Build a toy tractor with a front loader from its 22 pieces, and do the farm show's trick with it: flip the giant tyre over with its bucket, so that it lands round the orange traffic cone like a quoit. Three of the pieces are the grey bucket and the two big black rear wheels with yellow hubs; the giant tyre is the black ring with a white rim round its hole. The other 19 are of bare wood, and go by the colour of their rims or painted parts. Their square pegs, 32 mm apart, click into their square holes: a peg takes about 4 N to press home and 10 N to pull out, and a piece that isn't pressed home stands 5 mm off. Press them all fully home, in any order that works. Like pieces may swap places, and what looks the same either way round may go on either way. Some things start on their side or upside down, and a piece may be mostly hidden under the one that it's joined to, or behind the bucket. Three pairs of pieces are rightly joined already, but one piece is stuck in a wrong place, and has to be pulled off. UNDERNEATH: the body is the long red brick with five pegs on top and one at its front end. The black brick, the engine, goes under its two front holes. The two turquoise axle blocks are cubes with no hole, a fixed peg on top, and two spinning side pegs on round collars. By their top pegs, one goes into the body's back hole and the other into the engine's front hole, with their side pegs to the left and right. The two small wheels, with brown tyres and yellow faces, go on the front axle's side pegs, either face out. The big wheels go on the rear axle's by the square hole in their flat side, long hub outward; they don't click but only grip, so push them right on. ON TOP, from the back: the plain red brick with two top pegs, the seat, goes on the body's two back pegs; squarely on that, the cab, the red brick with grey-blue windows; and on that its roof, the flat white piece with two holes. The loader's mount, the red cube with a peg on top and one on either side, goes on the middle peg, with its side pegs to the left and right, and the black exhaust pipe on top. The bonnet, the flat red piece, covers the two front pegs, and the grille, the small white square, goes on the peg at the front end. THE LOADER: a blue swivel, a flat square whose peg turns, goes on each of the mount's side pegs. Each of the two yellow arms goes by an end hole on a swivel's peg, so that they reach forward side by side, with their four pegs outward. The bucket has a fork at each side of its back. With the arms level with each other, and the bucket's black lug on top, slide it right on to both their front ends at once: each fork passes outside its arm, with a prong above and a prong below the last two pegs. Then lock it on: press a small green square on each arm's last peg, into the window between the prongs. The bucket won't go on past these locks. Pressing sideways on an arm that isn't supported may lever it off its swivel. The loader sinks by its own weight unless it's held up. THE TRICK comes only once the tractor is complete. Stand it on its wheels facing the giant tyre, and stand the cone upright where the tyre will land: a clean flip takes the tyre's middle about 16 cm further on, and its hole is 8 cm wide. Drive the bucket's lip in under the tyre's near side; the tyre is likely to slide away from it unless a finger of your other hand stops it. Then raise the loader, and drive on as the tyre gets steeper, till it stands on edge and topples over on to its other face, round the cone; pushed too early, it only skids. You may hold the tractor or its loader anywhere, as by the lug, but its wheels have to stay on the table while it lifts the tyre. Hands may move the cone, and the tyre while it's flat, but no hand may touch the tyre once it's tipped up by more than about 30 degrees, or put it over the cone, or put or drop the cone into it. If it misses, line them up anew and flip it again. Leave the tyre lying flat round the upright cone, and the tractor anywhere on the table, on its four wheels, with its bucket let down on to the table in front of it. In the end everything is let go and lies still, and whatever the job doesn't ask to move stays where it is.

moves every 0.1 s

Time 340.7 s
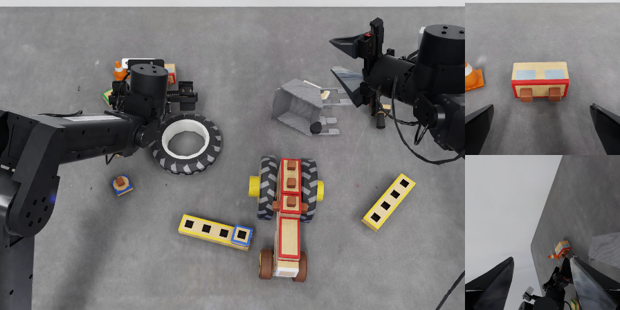C559 R544627377438533571522594475051 L463670395497551586600502503087

L499497510503499498500
L499498510503499498500
L500497508503500499500
L500495505503500499500
L500494504503500499500
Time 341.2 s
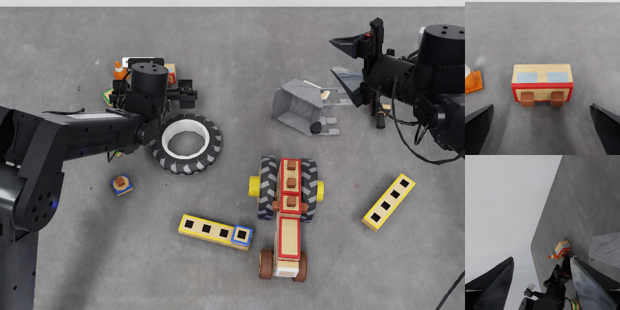C559 R544627377438533571522594475051 L463671397496551586600502503087

L501494504503500498500
L500493504503500498500
L500494504
L500495503
L501497502
hold
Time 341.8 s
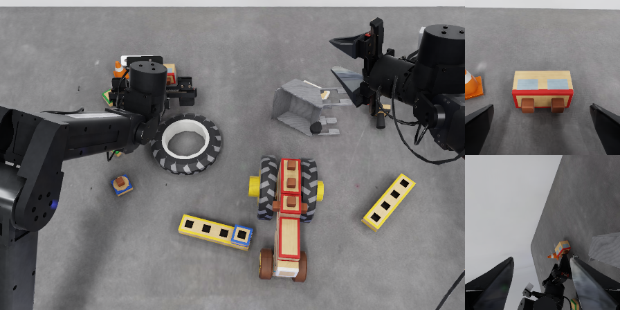C559 R544627377438533571522594475051 L462670398497549587600501504087

hold
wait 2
L500504507
L500507512
L498508510500499500500
L498507508
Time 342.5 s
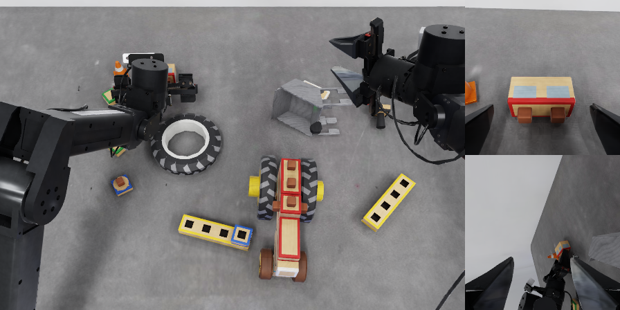C559 R544627377438533571522594475051 L463671402497548587600500504087

L499505508
L499505507
L498506506
L499507505
L499506505
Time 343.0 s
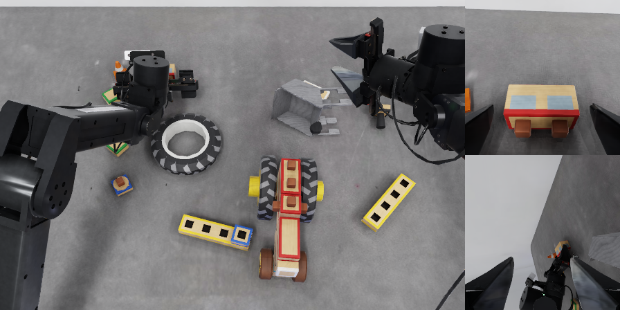C559 R544627377438533571522594475051 L463673406496548588600499505087

L499506505
L499505503498500501460
L499504500498500501460
L499503498499500501460
L499503498499500501460
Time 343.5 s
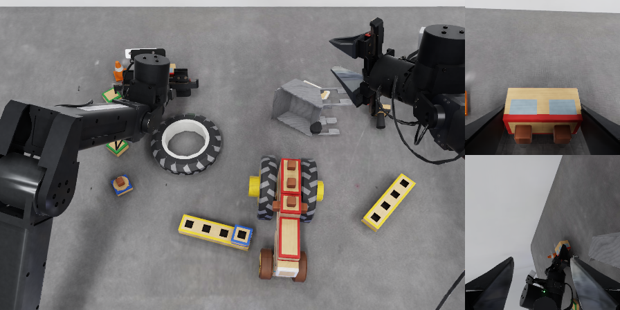C559 R544627377438533571522594475051 L463674407496548588600499505063

L499503498499500501460
L499503498499500501460
L499503498
L500503499
L500503499
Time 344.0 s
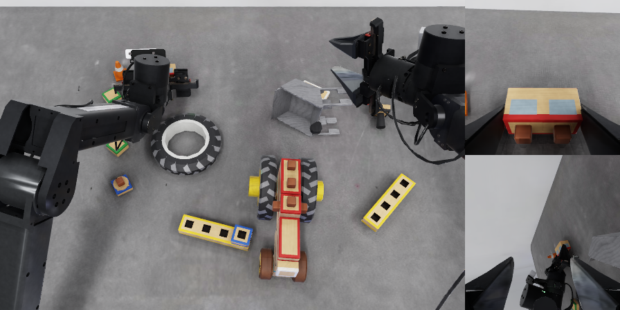C559 R544627377438533571522594475051 L463674407496548588600500504063

L499502499
L499502499
L500502499
L499502499
L499502499
L500502499
L500502499
L500502499
hold
L500492499
L501483499499500498490
L505474495497500491490
L511466492497500483490
L517461488497499478490
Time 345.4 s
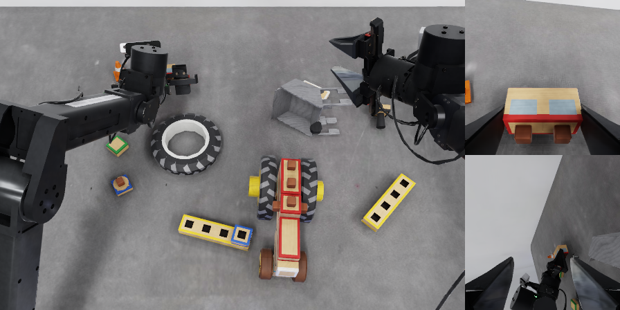C559 R544627377438533571522594475051 L464668403501557582599490506063

L520462484496498477490
L523468479494498477490
L525469477493498478490
L528470477493497479490
L527470477493496480490
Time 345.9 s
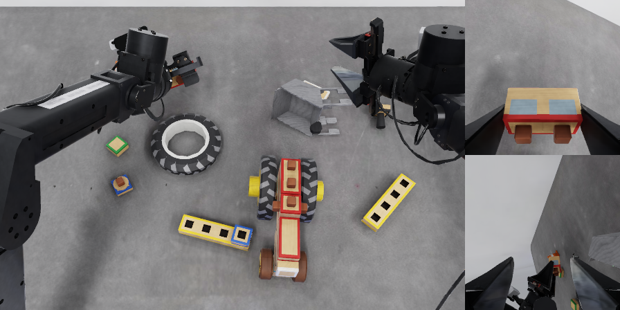C559 R544627377438533571522594475051 L473658391515567573591462516063

L518476486496497486490
L518475487496497486490
L521473483495496484490
L518474487497496487490
L520473486496496487490
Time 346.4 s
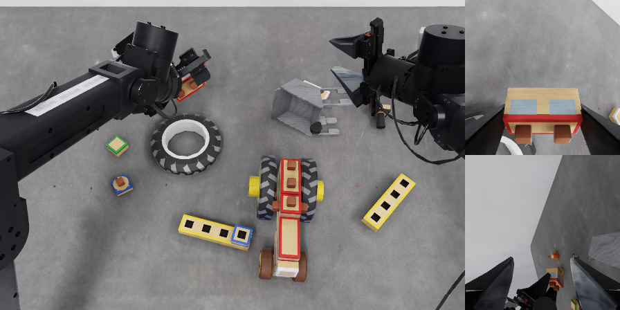C559 R544627377438533571522594475051 L481653381523573564582450528063

L523474481493495485490
L519476486495496487490
L520475486495495487490
L523475481493495486490
L518476485495495489490
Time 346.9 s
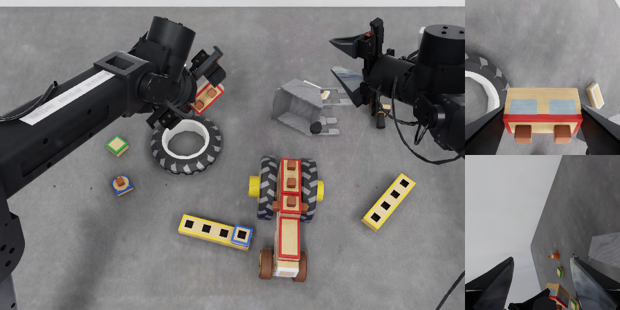C559 R544627377438533571522594475051 L491647369532578553570443542063

L519475485494495489490
L522476481492494487490
L518479485494495489490
L519478484493494489490
L524477480491493488490
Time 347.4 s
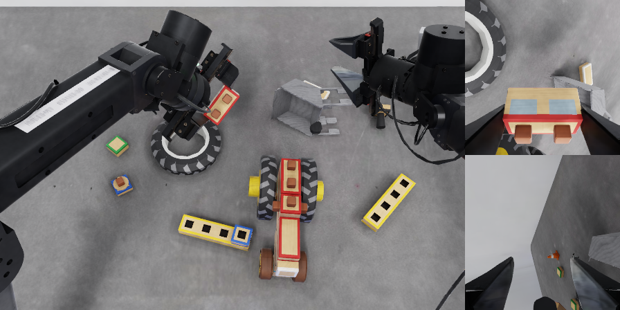C559 R544627377438533571522594475051 L497643361536582544560443556063

L518479485493494490490
L519479484492494491490
L523479479490492490490
L518483486493494492490
L518486483490493492490
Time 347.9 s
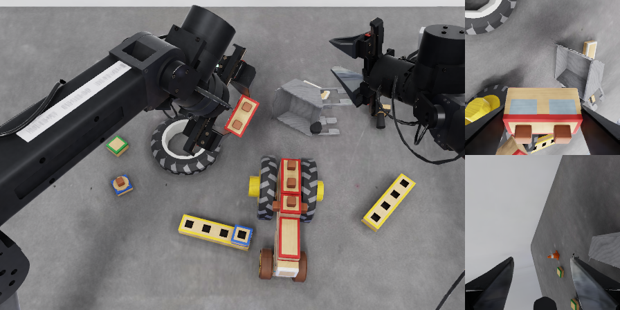C559 R544627377438533571522594475051 L507636349541585532546450573063

L523484479488492490490
L517486486492493492490
L517487486491493493490
L522486481487491493490
L524487476484490492490
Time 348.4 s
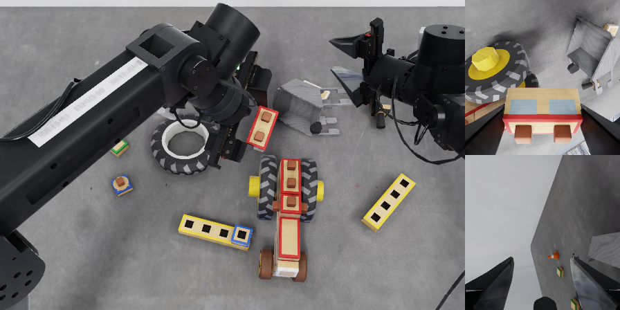C559 R544627377438533571522594475051 L514633339545587520532464587063

L523489475483489493490
L523492477482489494490
L519493481484489495490
L513495487489492496490
L511497491490492496490
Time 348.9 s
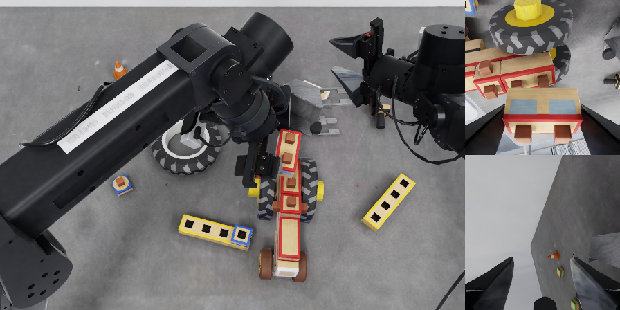C559 R544627377438533571522594475051 L523632328546588504518486597063

L511499494490492496490
L511500493490493496490
L508497496494495497490
L506497499497497497490
L505499501499498497490
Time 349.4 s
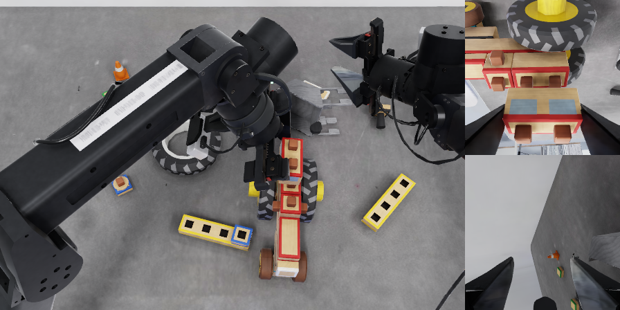C559 R544627377438533571522594475051 L524634326547588497509499600063

L505502501499499497490
L506502502500499497490
L506501503500499496490
L506498503501499496490
L506494503502500496490
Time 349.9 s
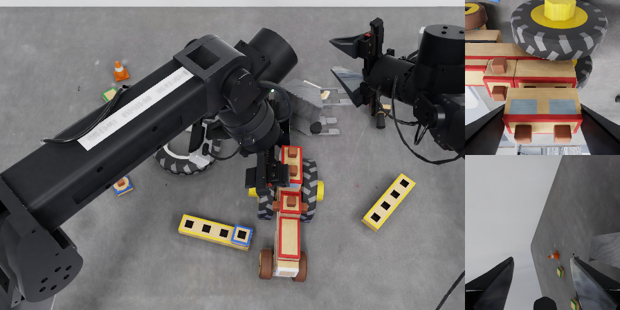C559 R544627377438533571522594475051 L525638326546588495508502600063

L505492503502500497490
L505492502502500497490
L504493502502500497490
L504494503502500497490
L504494502
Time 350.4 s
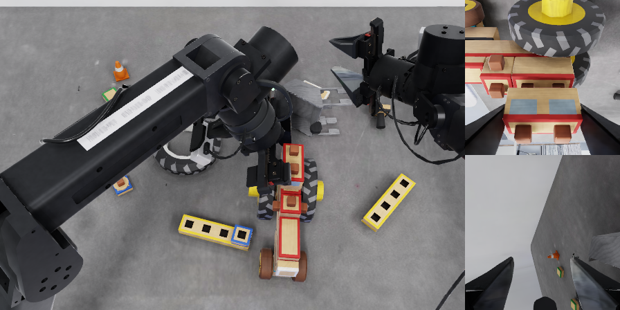C559 R544627377438533571522594475051 L525637326548588496508501600063

L503495501
L501496501
L501497501
hold
hold
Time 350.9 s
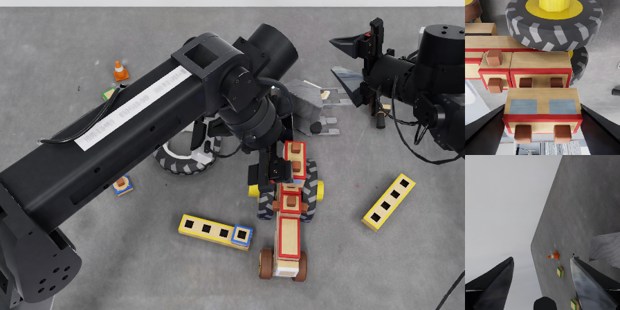C559 R544627377438533571522594475051 L526636326549587497508500600063

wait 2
L500503499499500499490
L500506499499500497490
L501506499
L501504500
L500503501
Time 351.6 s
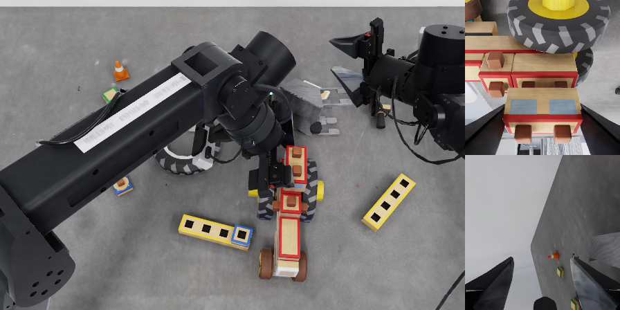C559 R544627377438533571522594475051 L526638326551586496508500600063

L499504501
L499504500
L499503500
L499503501
L499503501
L499503500
L499503500
L499503500
L499503500
L499503500
L499502500
L499502500
L499502500
L499502500
L499502500
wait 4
L499497500
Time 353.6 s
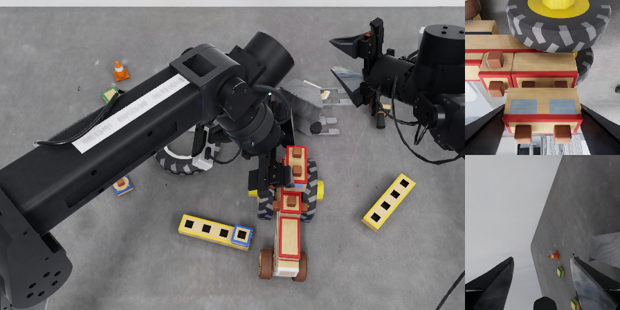C559 R544627377438533571522594475051 L527638326552585496508500600063

L499493500
L500494500
L500494500
L501494500
L502494500
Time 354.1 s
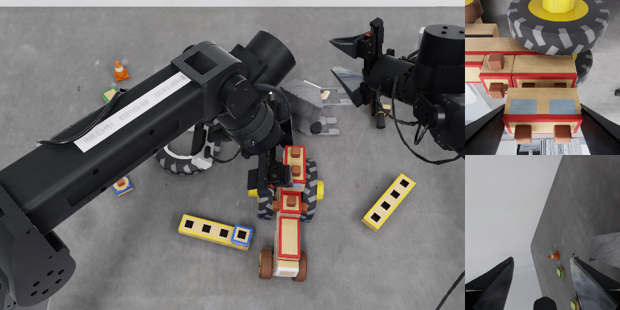C559 R544627377438533571522594475051 L526638326550586496508500600063

L502494500
L502494500
L502494500
L502495500
L501497500
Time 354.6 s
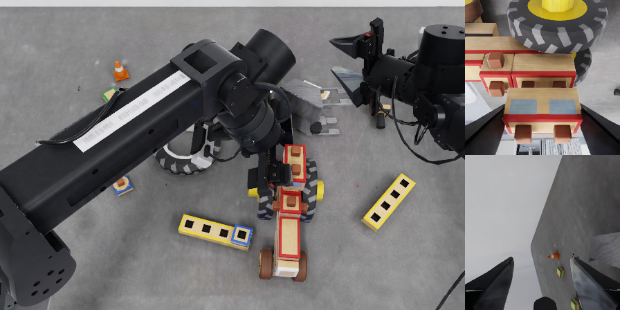C559 R544627377438533571522594475051 L526637326550586496508500600063

L501497499
L501498500
hold
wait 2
L500500501
L499500502
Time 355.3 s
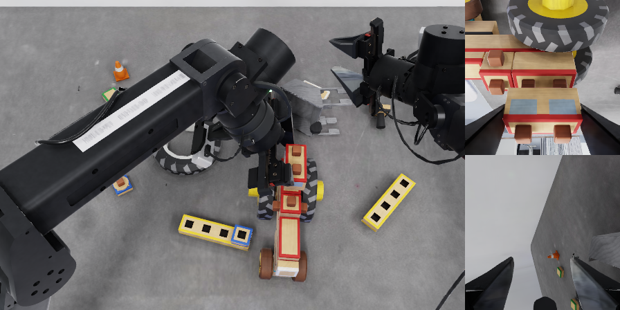C559 R544627377438533571522594475051 L526637326551586495508500600063

L499502502
L499504501
L500505500
L500504499
L500503500
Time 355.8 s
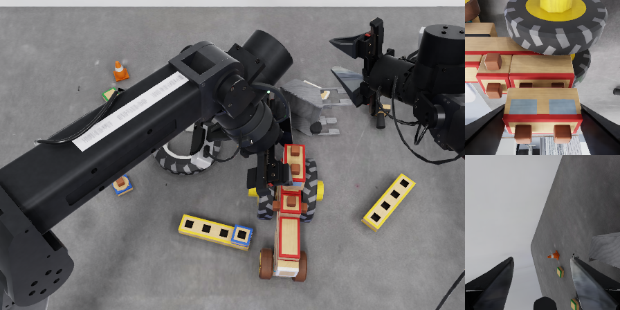C559 R544627377438533571522594475051 L526638326552586496508500600063

L500503500
L500503500
L500503500
L500503500
L500503500
L500503500
L500502500
L499502500
L499502500
L499502500
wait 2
L500500499
L500499499
L498499500
L496499500
L497499498
L499500496
L501499497
L503496500
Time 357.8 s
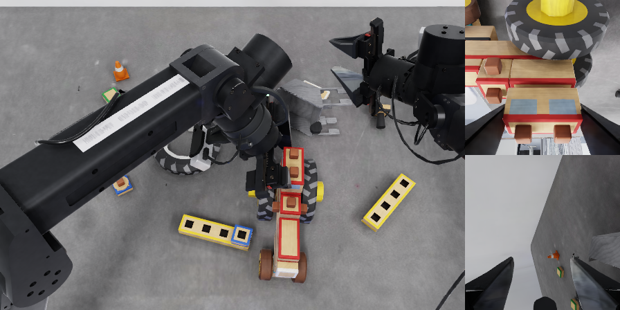C559 R544627377438533571522594475051 L526639326551586495508501600063

L501495502
L500495504
L500495502
L500496500
L500496499
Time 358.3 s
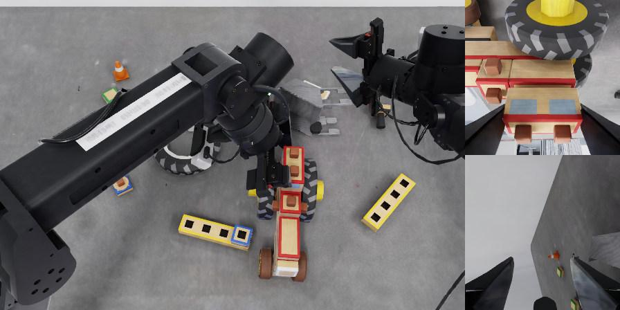C559 R544627377438533571522594475051 L526639326550586495508501600063

L500497499
L500497499
L500497499
L500497499
L500497499
L500497499
L500497499
L500497499
L500498500
L500498500
L500498500
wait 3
L497507499499499503490
L493515498498499506490
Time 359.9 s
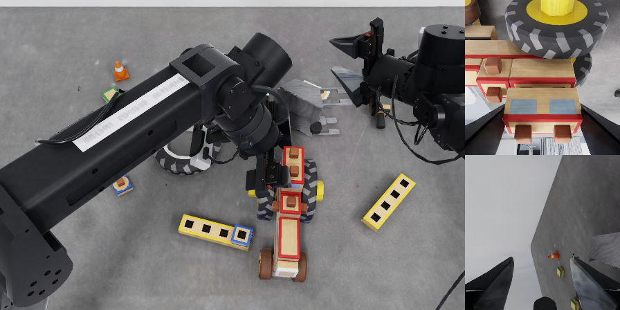C559 R544627377438533571522594475051 L526639326551586495508501600063

L490522497497498508490
L488526497497498509490
L488525498497498510490
L488524500498498510490
L488523500498498510490
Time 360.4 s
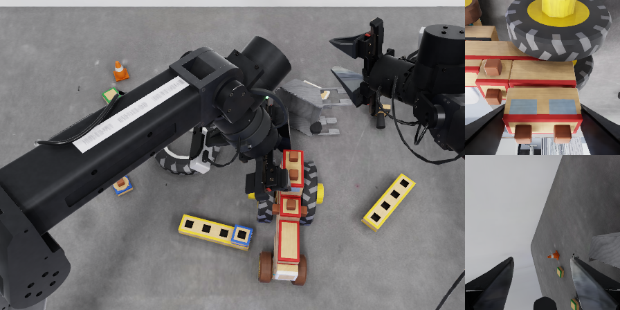C559 R544627377438533571522594475051 L525640325551586494508502600063

L493516502500499507490
L497508503501499503490
L499504504502499502490
L502501505502500500490
L501502504
L501504503
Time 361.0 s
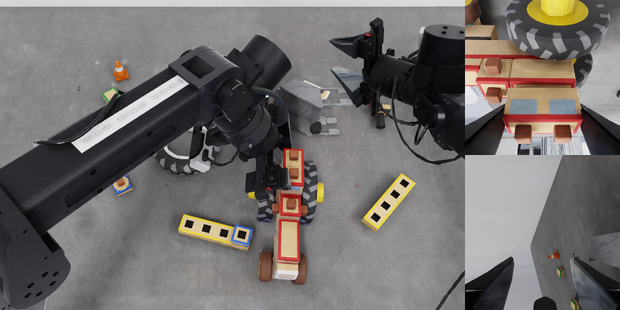C559 R544627377438533571522594475051 L525639325551586495508501600063

L501504503
L501504503
L501504503
L501504503
L501504503
L501503502
L500503500
L500503500
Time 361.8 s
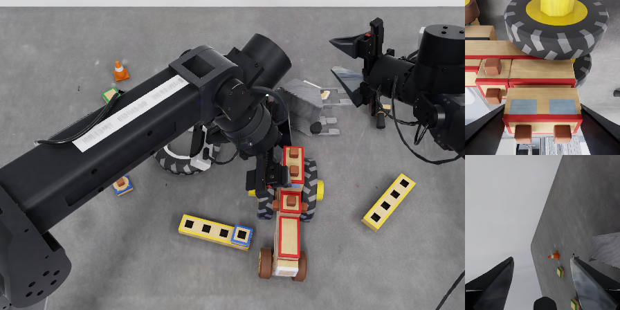C559 R544627377438533571522594475051 L526639326552586496508500600063

L500503500
L499502500
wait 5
L496508499499499503490
L493515498498499506490
L489522497497499509490
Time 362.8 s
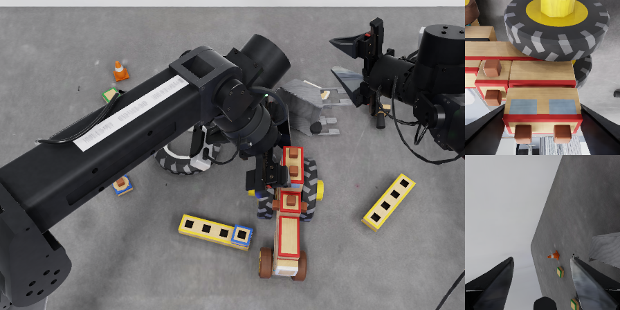C559 R544627377438533571522594475051 L526640327552586496508500600063

L486527497496498511490
L486524497497498511490
L486522497497498511490
L485522498497498510490
L490515499498498507490
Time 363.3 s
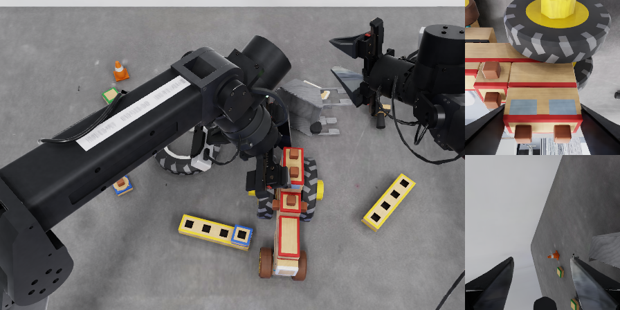C559 R544627377438533571522594475051 L526640327552586495508501600063

L495505500500499504490
L498502500500499502490
L500498501501499500490
hold
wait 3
L499500501501499501514
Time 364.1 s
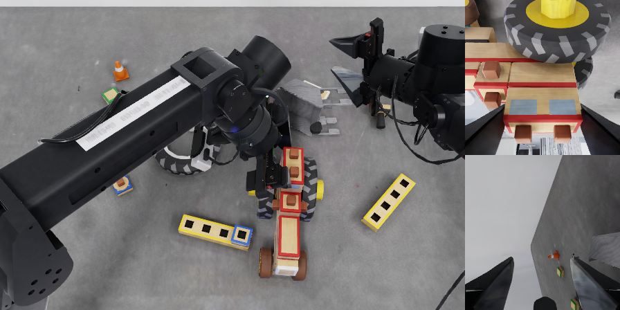C559 R544627377438533571522594475051 L526640327552586495508501600063

L499500501501499501512
L499500501500500500509
L502494499
L503494498
L502495499
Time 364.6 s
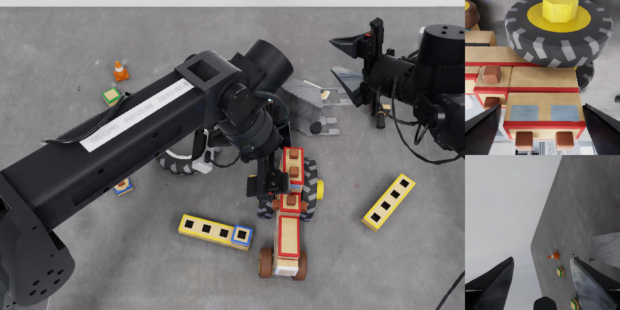C559 R544627377438533571522594475051 L526642326550586496507501600074

L501496500
L500498499
L500499499
hold
hold
hold
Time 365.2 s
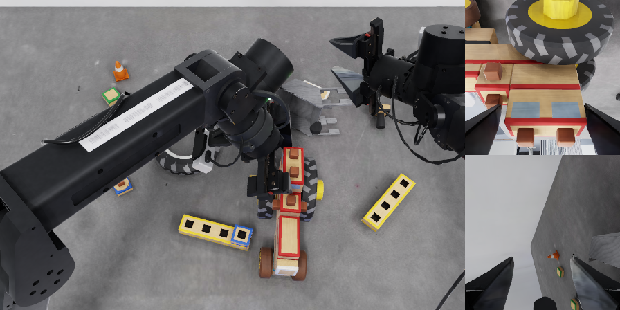C559 R544627377438533571522594475051 L526641326551586495508501600074

R500503497502501493480 L497495500
R500506495504501485480 L494491500
R501509491505500481489 L491486501
R502510489505500480500 L490485502
R502513488504500479500 L487478501
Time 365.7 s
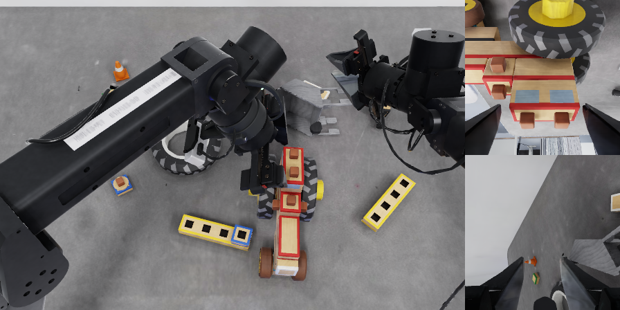C559 R544630373448543574543588480032 L523636326551586496508500600074

R502513487504499479500 L485471500
R503514487503499479500 L487468500
R503514488503498479500 L490470498
R502514488503498479500 L494486498
R503514488503497479500 L496501498497500502500
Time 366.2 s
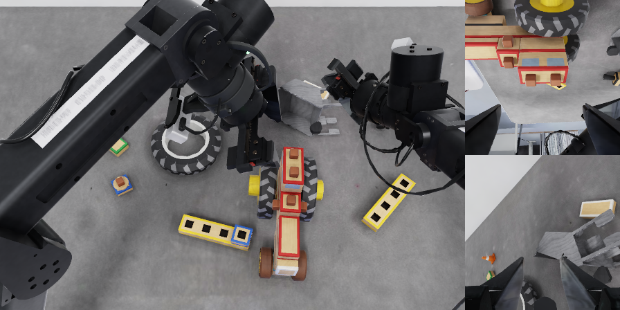C559 R544637368461554574570570486032 L519622326552585496508499600074

R503513489502497479500 L498506500
R503513490502497479500 L499504501
R503514490502496479500 L500502501
R503514490501496479500 L500503501
R503514491501496479500 L500502501
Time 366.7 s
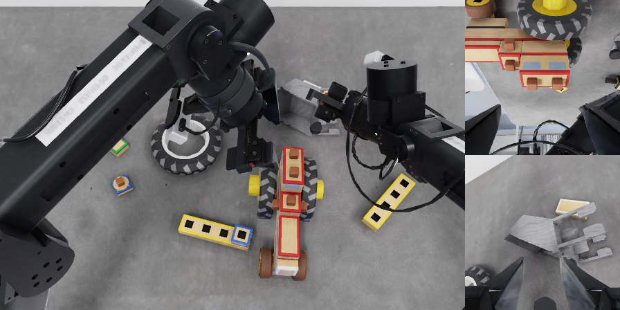C559 R544643363475563573589544492032 L519623326551586495508501600074

R503514492501495480500 L500502501
R503515494500495480500
R503515495500495480500
R502516497499495480500
R503514500500496483500
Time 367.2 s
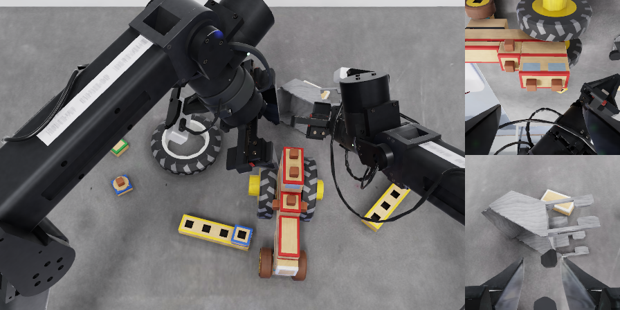C559 R544650361489569572599515501032 L519623327551586495508501600074

R503511501500497486500
R502507503500498491500
R501505504500498494500
R501505505500499495500
R501505506500499496500
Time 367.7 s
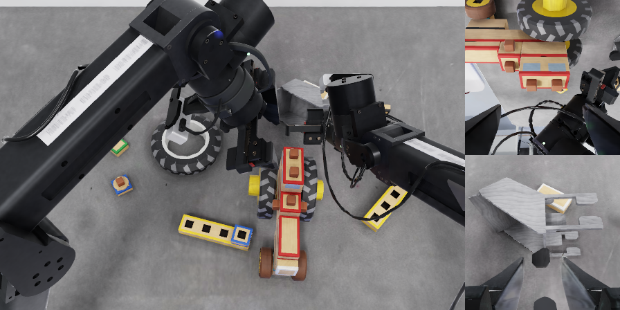C559 R545654362495571571600503505032 L519623327551586495508501600074

R500504505501499497500
R500502503
hold
hold
hold
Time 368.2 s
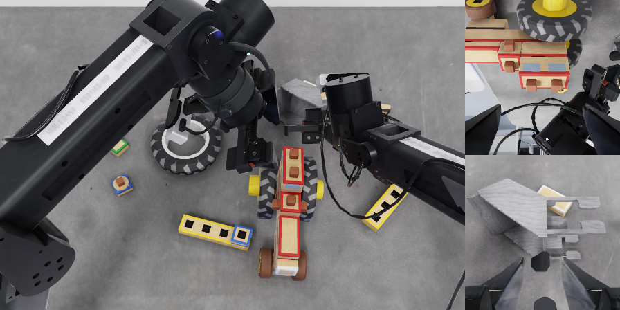C559 R545655363495570571600501506032 L519623327551586495508501600074

hold
R500506505
R499510510
R499508510
R499504510
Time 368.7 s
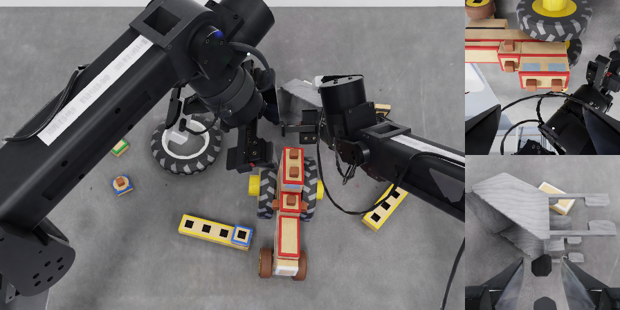C559 R544658365496571570600500506032 L519623327551586495508501600074

R499503509
R499505507
R499504507
R499503507
R499503507
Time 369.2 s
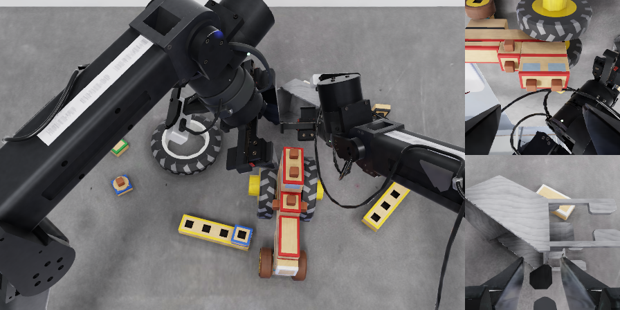C559 R544661369496570571600500505032 L519623327551586495508501600074

R499503506
R499502504501500500469
R499500502501500500469
R500499501501500500484
hold
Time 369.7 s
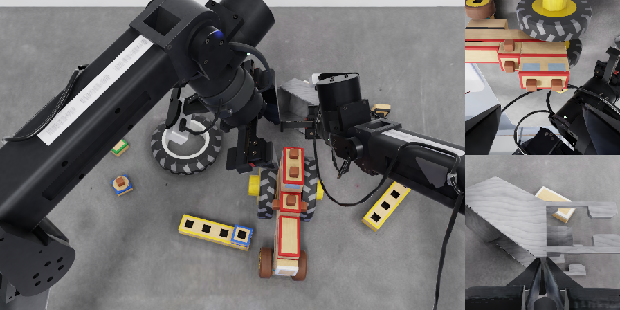C559 R544662370497570572600499505003 L519623327551586495508501600074

hold
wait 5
R500492500 L487499503500495500500
R500484499 L476498506500491500500
R497474497 L466493510501489500500
R494468496 L464492510502489499500
